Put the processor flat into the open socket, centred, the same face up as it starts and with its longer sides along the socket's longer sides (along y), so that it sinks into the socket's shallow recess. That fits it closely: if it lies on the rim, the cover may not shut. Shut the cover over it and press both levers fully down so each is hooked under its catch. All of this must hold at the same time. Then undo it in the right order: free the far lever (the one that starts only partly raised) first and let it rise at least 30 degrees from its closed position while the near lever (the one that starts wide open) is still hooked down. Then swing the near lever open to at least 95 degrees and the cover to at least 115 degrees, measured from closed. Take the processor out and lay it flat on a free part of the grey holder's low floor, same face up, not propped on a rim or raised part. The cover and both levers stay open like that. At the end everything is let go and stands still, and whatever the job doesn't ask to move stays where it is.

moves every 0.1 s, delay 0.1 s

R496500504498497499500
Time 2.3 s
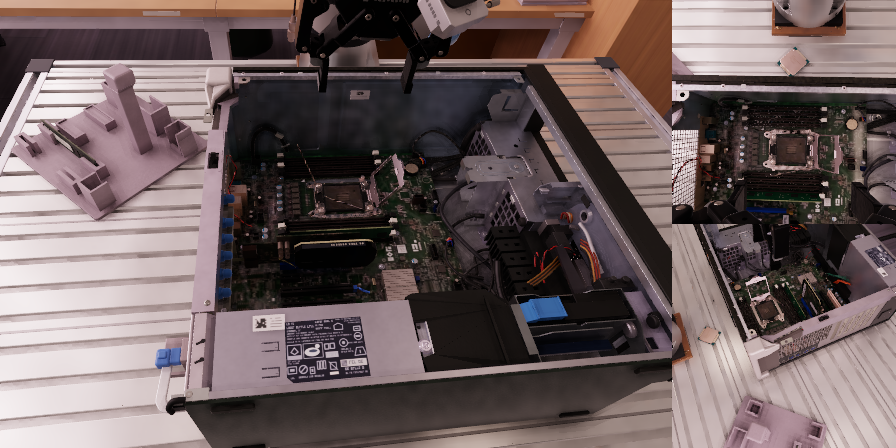C552 R510575357496600506599503512087

R491500508496494498500
R488500511494492497500
R488499510494493497500
R490499508495494497500
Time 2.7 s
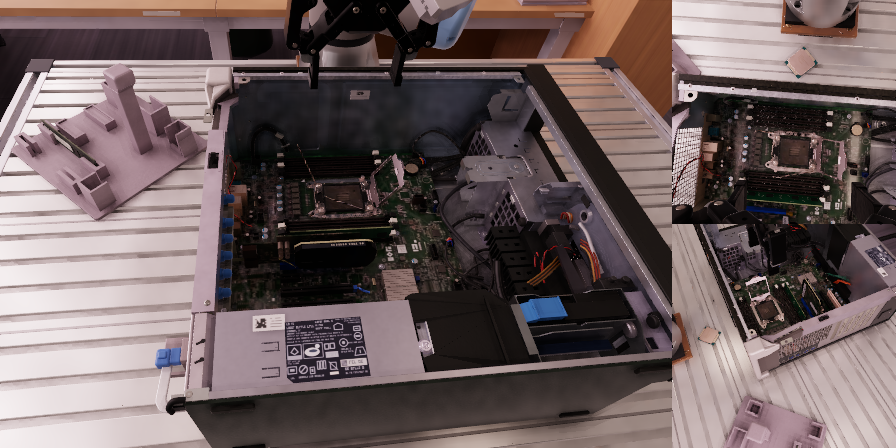C552 R507575360499600500598501520087

R489499508496494498500
R489499509496494499500
R488499511495493499500
R488499511495493499500
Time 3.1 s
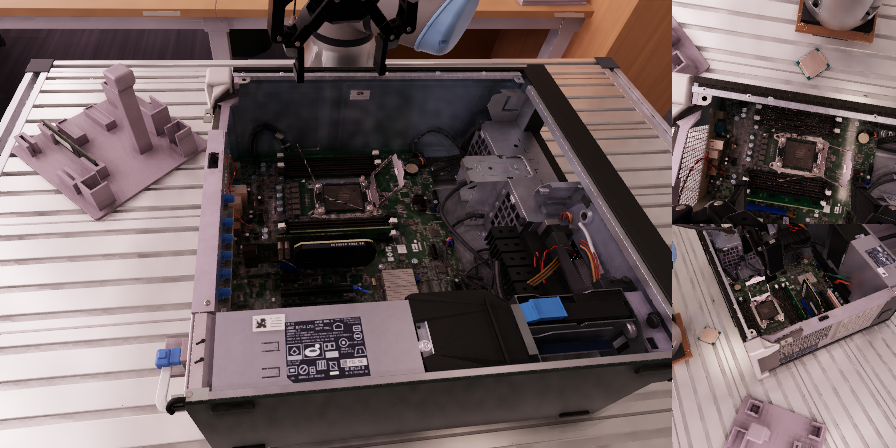C552 R502575364502600494596500528087

R488499510495493498500
R492499507497496499500
R492499507497496499500
R491500508497495499500
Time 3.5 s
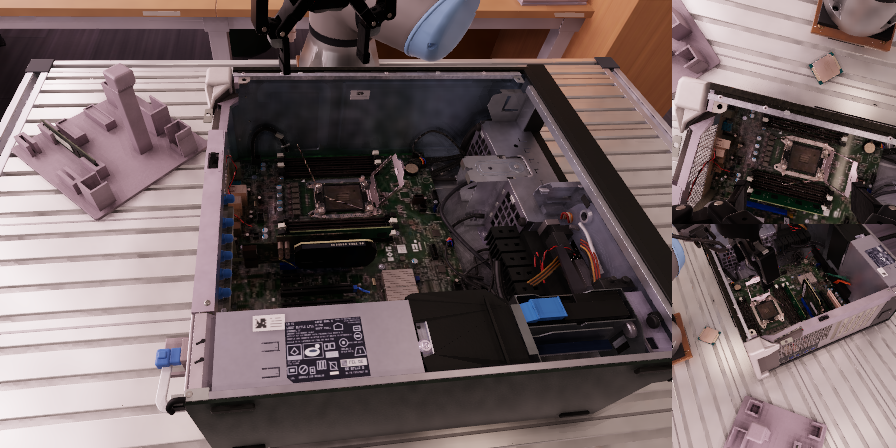C552 R499575366504599490594500534087

R487499511495494498500
R488499511495494498500
R488499511495494499500
R490500508497495499500
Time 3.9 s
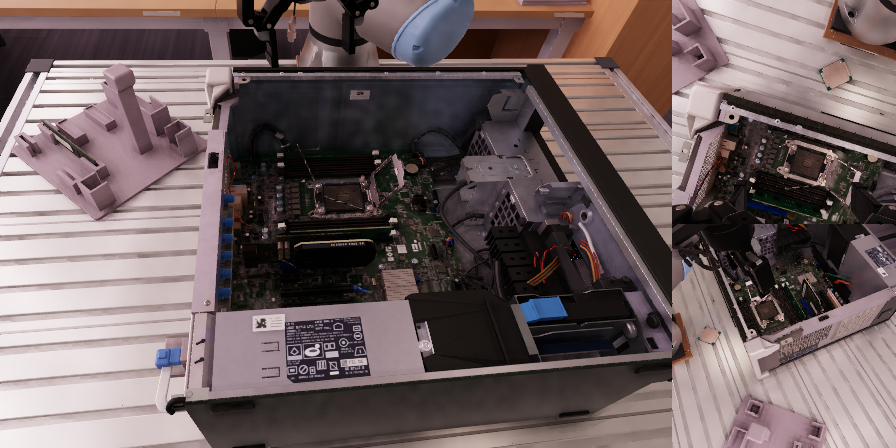C552 R495575370507599485591500541087

R490500508497495499500
R490500509497495498500
R488499511495494498500
R488500511496494498500
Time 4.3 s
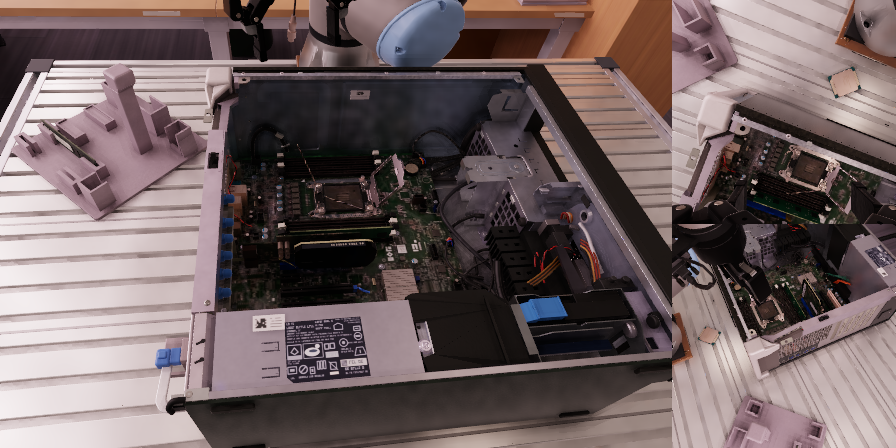C552 R491575373510598482588500547087

R488500510496494498500
R490500509497494498500
R490500509496494498500
R490501510496494498500
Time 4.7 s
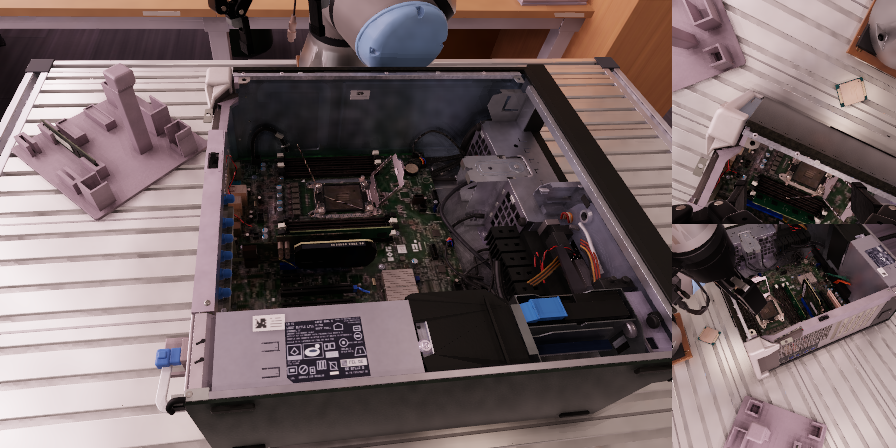C552 R487575376514597479584499553087

R488501511496494498500
R488501511496494498500
R488501511496494498500
R490500509497495498500
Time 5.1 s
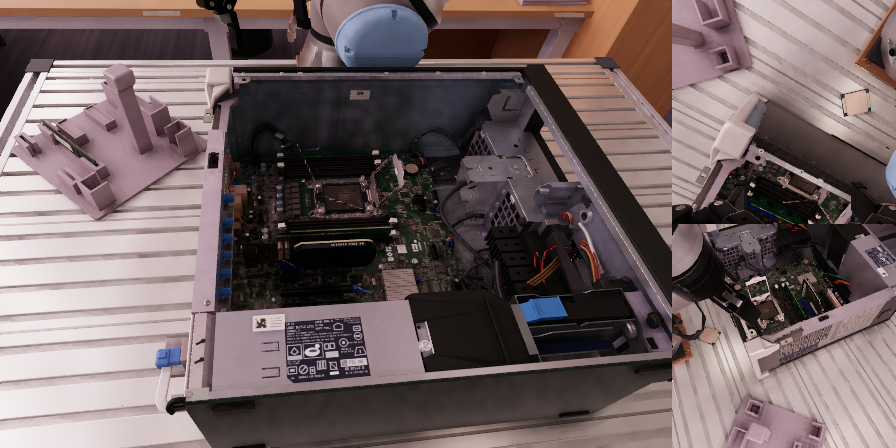C552 R482576381519595475580500560087

R491501510497495498500
R491502510497494497500
R490504512496494497500
R490504511496493496500
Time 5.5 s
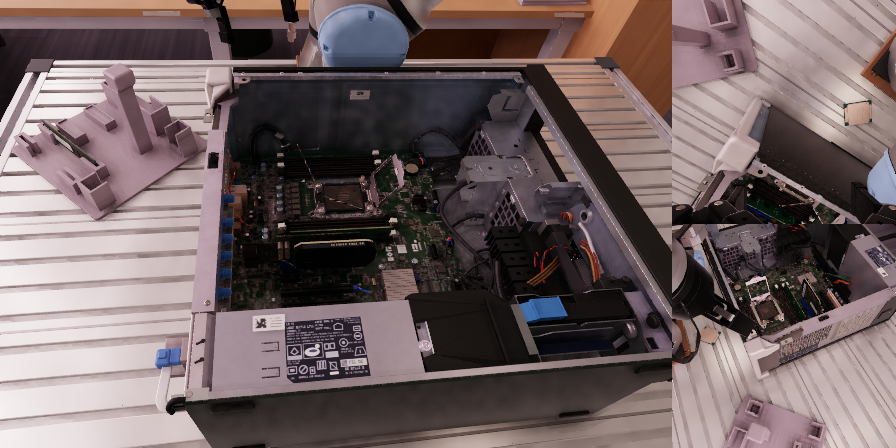C552 R479577385524593473575500566087

R489504512496494497500
R493503508497495497500
R494504508497496497500
R495505509497494496500
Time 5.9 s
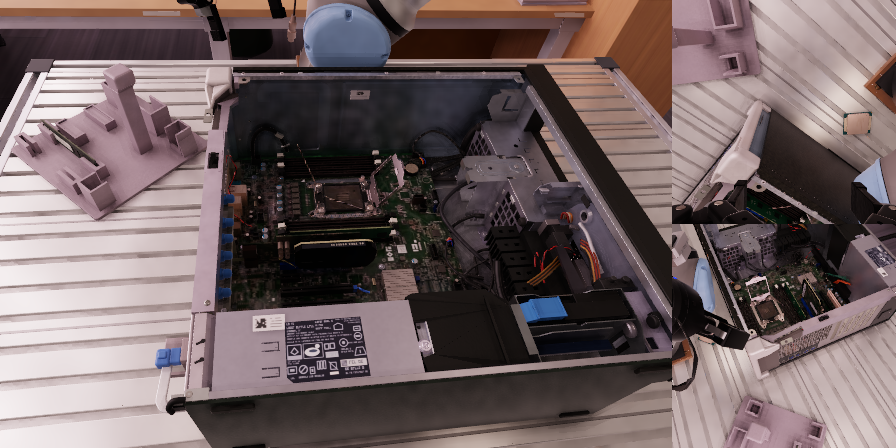C552 R477578387529591471571500570087

R492507512496493496500
R493508513496492496500
R493507511497494496500
R496508510497494495500
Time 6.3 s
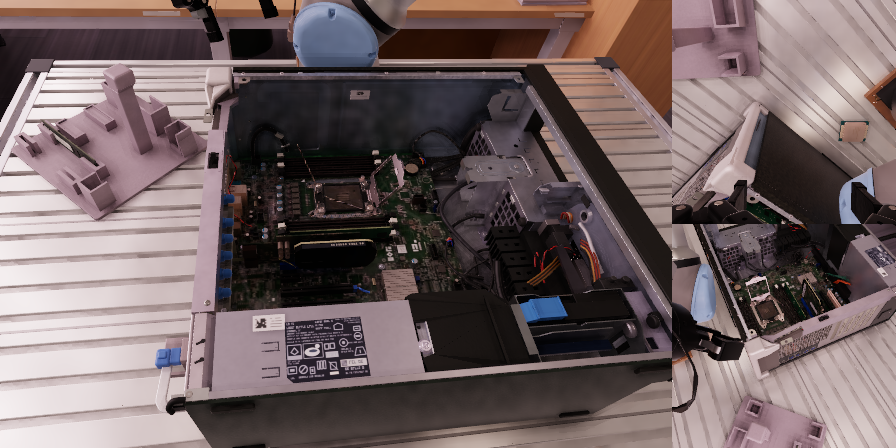C552 R474580392536588470564500577087

R498510510497494495500
R499512511496493495500
R499513511496493495500
R499509509497494496500
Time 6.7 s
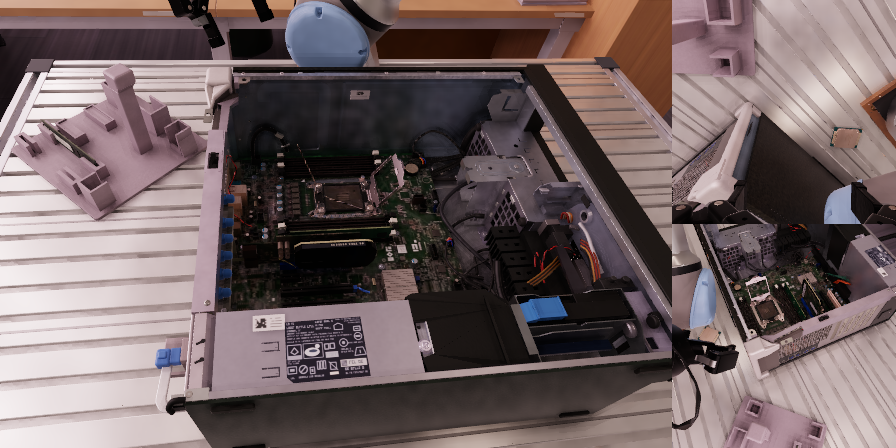C552 R473584396544584469557500582087

R501510508497494496500
R503512507497494495500
R504515508497494494500
R504514508497494495500
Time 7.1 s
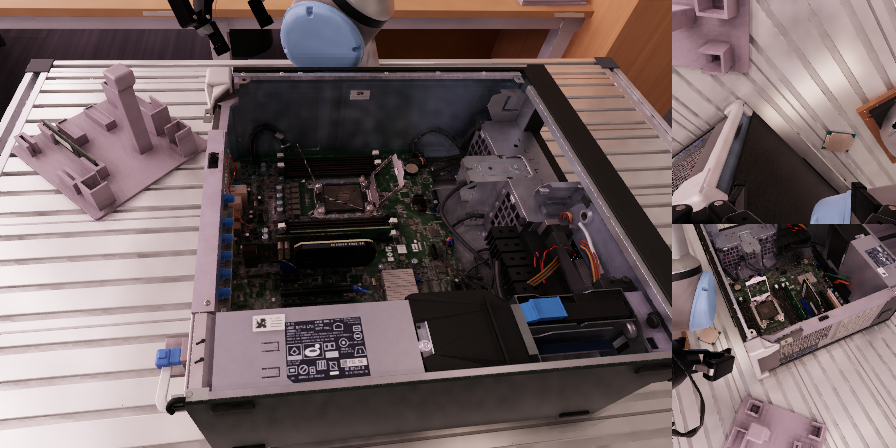C552 R474589398552580470551500586087

R504513507497494496500
R505513506497494496500
R507513505498495495500
R508514505498495495500
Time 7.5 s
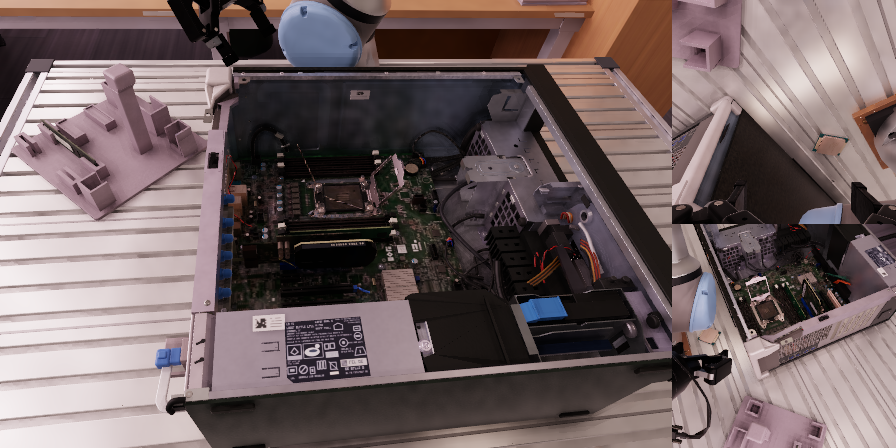C552 R476593400557577471545500589087

R508514505498495495500
R508514505498494495500
R505509503498496497500
R506509502498496497500
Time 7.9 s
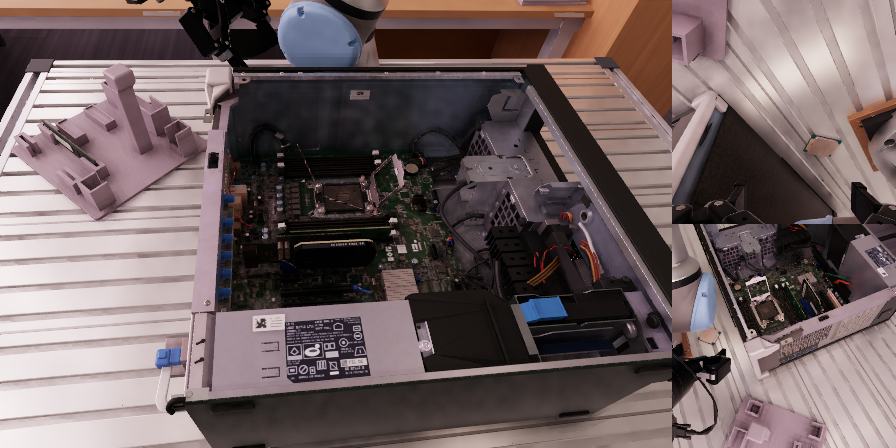C552 R479597402563573473539500592087

R507510502498496497500
R510513503499495495500
R510513503499495495500
R509512503499495496500
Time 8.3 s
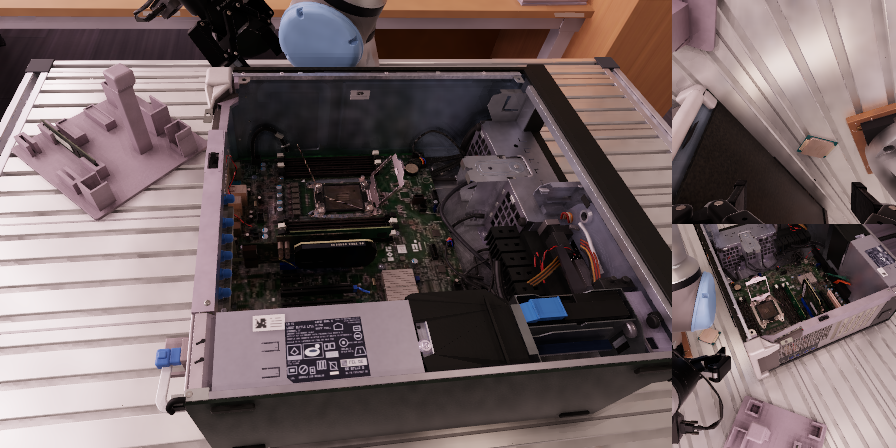C552 R482602403568569476534500594087

R510512502498495496500
R510512502498495496500
R511513501498495495500
R511513502499495496500
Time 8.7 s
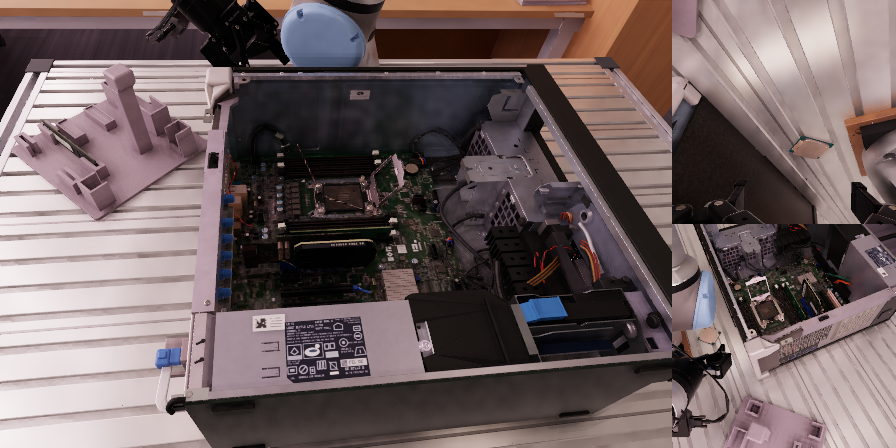C552 R485605404573565478528500596087

R509510501499496497500
R509509501499496497500
R509510501499495496500
R511511501499495495500
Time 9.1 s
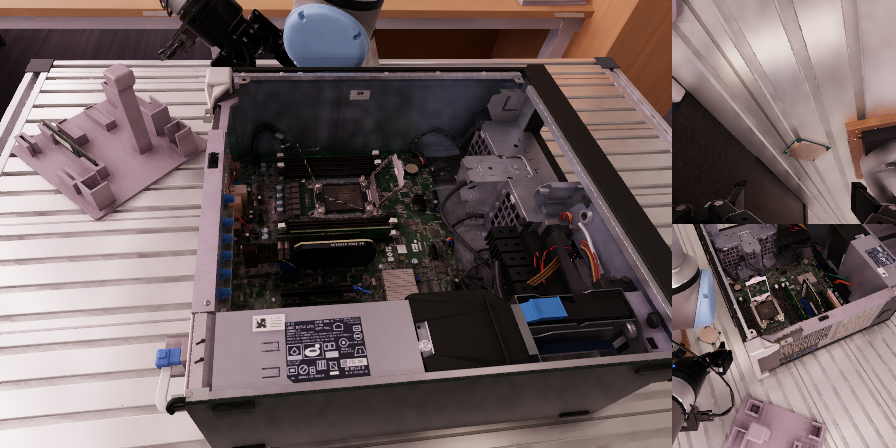C552 R489610404577561482522500597087

R510511501499495496500
R508508501499497497500
R507507501500496497500
R507506501500497497500
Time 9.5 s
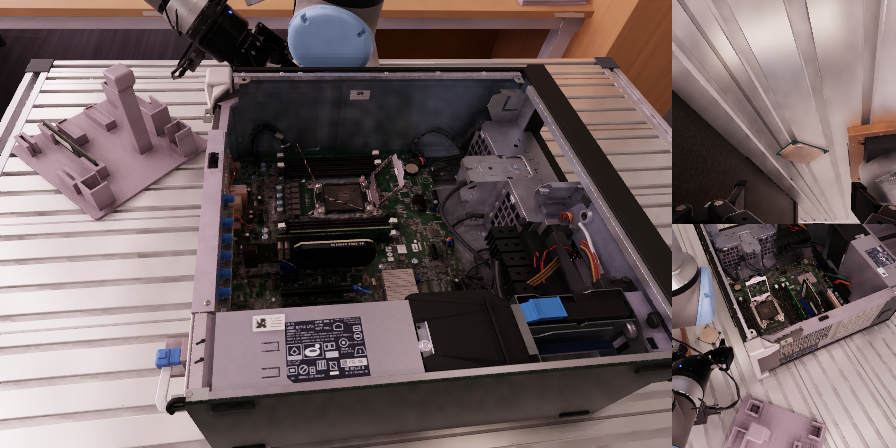C552 R491612405580558485518500598087

R507507500500496497500
R507506500499497498500
R506506500499497498500
R506505500500498498500
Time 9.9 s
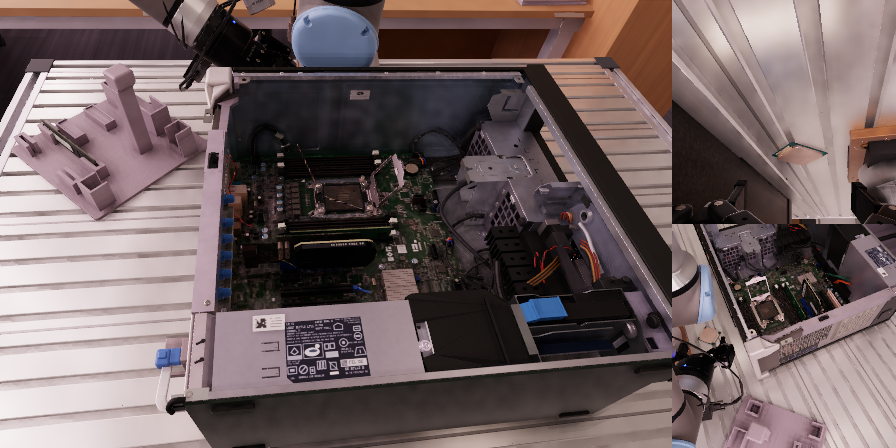C552 R494614405582556488514500599087

R505505500500498498500
R504503500
R503503501500498498500
R503503501
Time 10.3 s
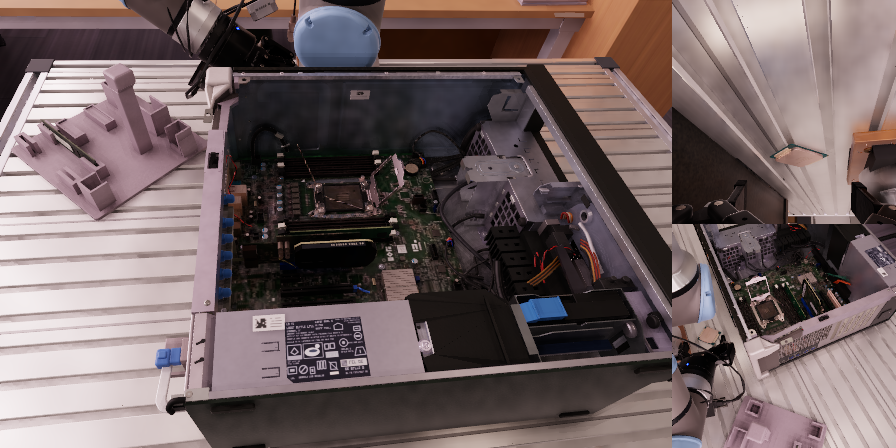C552 R495616405584554490512500599087

R503503500500498498500
R503503500
R503503500500498499500
R502503500
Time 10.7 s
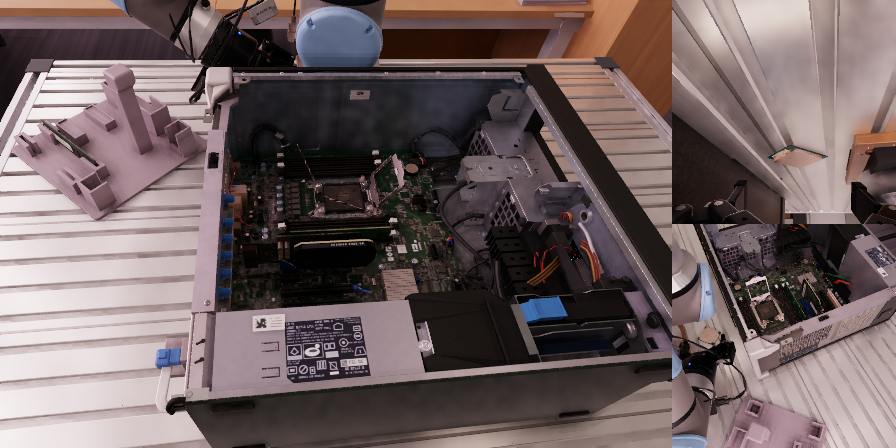C552 R496617405584553491510500599087

R502502500500498499500
R502502500
R502502500500499498500
R502502500
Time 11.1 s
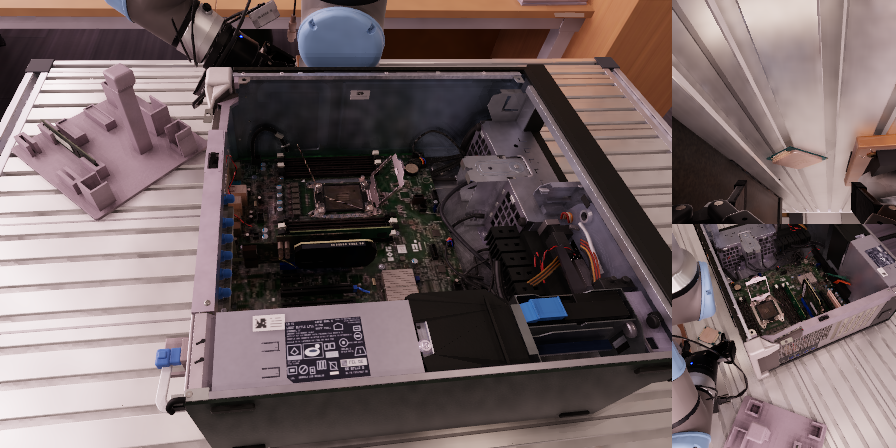C552 R497618405585552493509500600087

R502502500500499499500
R502502500500498500500
R502502500
R502502500499499499500
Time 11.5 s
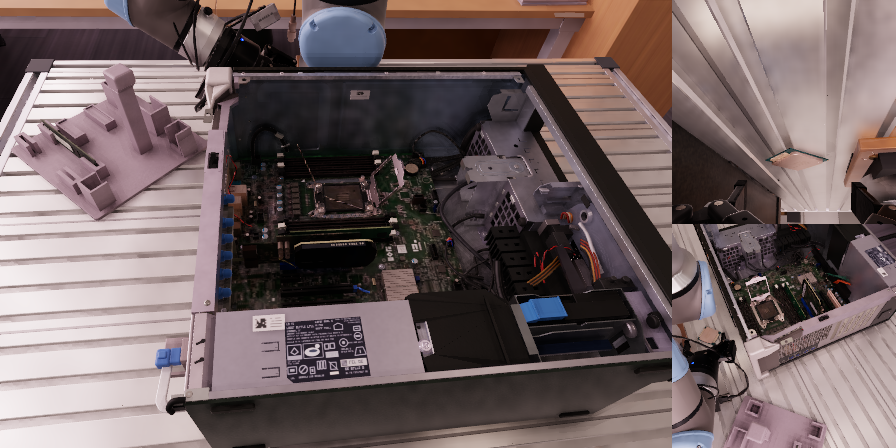C552 R498618405586551495507500600087

R502502500499499499500
R502502500
hold
hold
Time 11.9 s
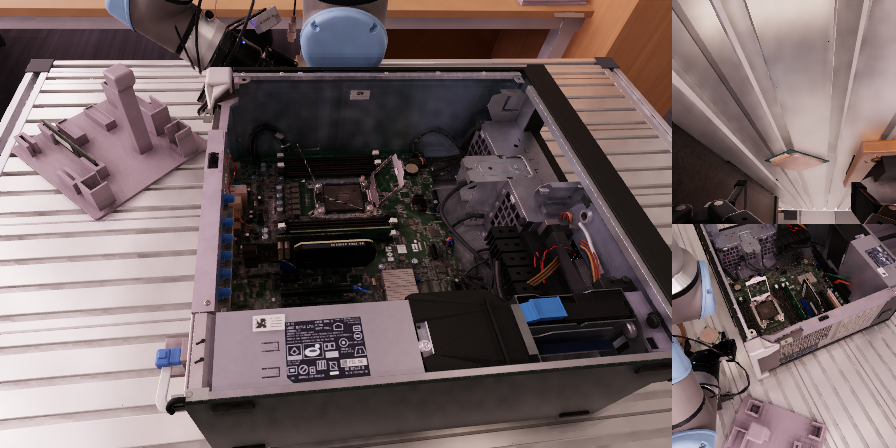C552 R498619405586551495506500600087

hold
hold
R504502500500500499475
R506504500500500499476
R508505500500500500477
